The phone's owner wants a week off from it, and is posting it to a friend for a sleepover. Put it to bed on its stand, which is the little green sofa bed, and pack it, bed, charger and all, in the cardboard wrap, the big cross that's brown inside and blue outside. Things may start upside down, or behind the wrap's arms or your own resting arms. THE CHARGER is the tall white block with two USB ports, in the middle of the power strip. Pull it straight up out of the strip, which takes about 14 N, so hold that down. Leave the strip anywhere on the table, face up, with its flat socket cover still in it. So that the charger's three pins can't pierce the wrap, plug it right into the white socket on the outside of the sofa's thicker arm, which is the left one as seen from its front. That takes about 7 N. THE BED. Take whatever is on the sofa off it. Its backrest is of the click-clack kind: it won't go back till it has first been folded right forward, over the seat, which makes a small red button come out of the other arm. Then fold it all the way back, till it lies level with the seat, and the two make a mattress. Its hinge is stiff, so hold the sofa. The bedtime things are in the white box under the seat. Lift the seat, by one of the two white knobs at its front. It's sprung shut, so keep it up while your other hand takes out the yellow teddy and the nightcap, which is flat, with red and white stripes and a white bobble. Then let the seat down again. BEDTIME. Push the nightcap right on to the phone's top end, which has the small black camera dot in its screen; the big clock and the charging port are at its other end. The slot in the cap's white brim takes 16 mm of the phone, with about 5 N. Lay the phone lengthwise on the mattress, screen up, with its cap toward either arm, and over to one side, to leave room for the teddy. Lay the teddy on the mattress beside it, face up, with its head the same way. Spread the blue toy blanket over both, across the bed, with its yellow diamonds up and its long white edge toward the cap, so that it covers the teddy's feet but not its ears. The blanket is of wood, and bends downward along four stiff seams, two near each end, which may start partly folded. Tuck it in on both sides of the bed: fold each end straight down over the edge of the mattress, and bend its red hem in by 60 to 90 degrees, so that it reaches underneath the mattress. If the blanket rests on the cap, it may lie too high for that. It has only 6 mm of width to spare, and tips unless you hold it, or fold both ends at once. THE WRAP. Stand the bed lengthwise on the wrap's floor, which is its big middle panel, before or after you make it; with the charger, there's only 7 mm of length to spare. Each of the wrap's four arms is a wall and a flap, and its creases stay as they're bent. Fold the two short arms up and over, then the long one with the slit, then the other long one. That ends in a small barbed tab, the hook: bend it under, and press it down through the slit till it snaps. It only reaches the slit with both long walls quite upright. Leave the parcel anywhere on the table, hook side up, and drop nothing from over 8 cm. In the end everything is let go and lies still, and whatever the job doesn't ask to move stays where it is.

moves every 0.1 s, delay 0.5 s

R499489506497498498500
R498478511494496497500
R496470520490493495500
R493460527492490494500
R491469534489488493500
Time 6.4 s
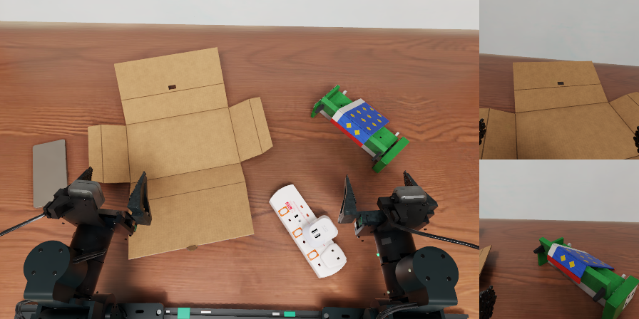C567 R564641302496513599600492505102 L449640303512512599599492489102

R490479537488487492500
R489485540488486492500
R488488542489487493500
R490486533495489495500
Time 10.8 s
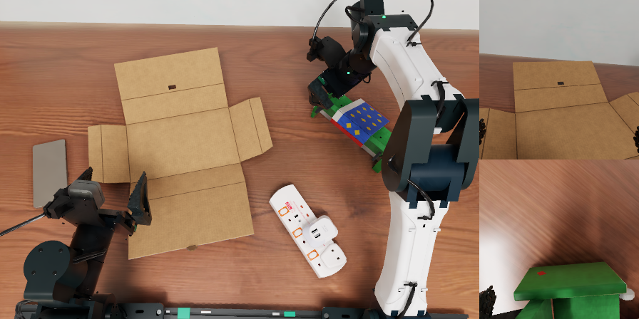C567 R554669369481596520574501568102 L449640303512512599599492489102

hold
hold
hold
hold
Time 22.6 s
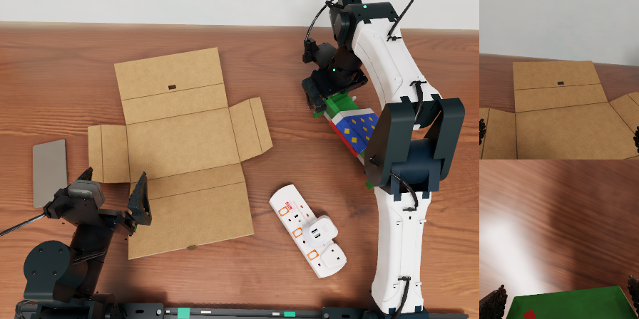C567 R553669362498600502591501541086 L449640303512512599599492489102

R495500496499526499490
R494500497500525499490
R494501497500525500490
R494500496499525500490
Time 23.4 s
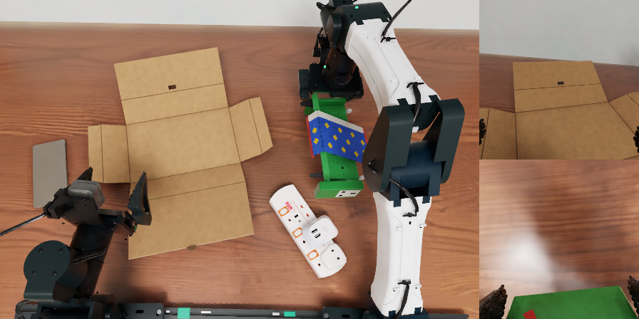C567 R551667359501600501600499493086 L449640303512512599599492489102

R489500493499525501490
R489500493499525501490
R488501493499526501490
R487501492499526501490
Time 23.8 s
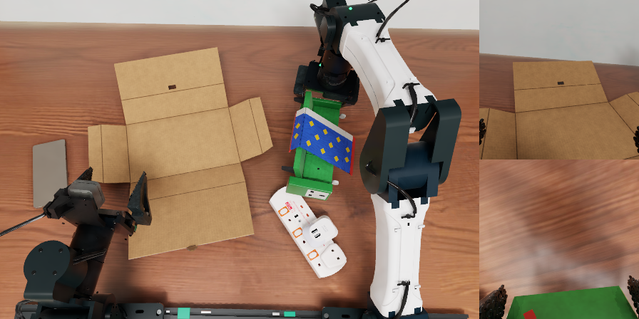C567 R550667359503600501596498472086 L449640303512512599599492489102

R485500492499526502490
R484499491499526502490
R482499492499525502490
R481498493500525502490
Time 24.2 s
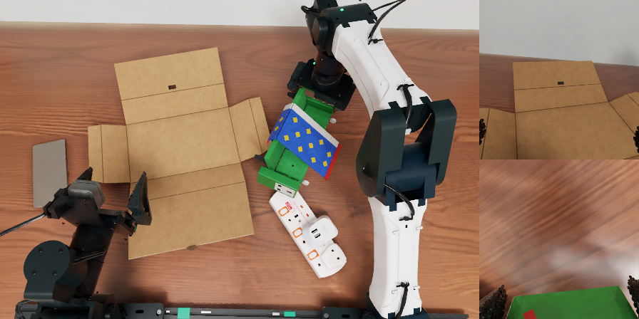C567 R547666358504600501585497447086 L449640303512512599599492489102

R478497495501525503490
R475497496502526503490
R470501494501526503490
R465505492500526503490
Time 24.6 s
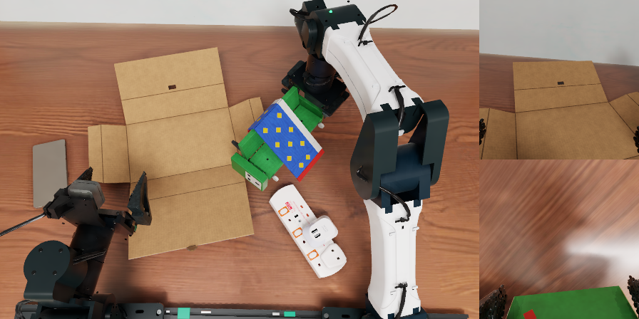C567 R544666356506600500571496430086 L449640303512512599599492489102

R459506490500525503490
R454506490500523503490
R466506495500517504490
R465510495499513504490
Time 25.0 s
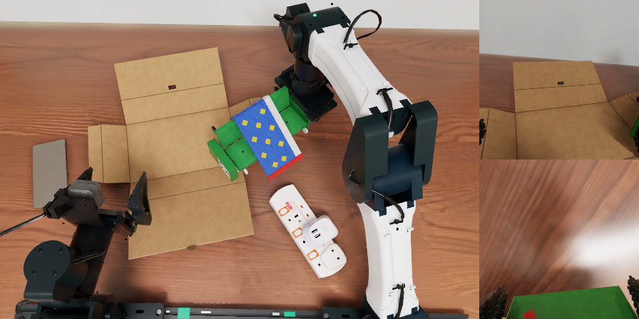C567 R538666353507600499549496413086 L449640303512512599599492489102

R462515493498511503490
R470515496498508503490
R463518493497507503490
R462519492496507503490
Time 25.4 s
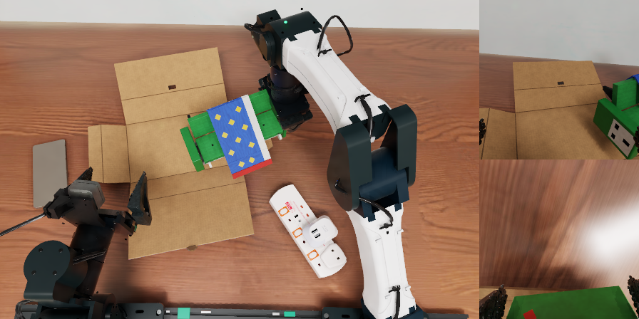C567 R525665348507600500531498405086 L449640303512512599599492489102

R467519495496506503490
R468522495497505503490
R471523496497505503490
R473523497496505504490
